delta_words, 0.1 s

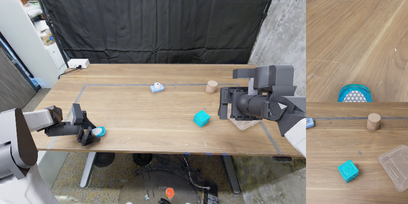R 268 403 323, 2 67 74, 100 -1 -2, 73. L -286 604 370, 74 54 40, 50 -3 -87, 74. Camera 625, -1 72 69, 100 1 0

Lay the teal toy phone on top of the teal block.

R right 0 L left 1 down 1 near 1 tipaway 0 close 41
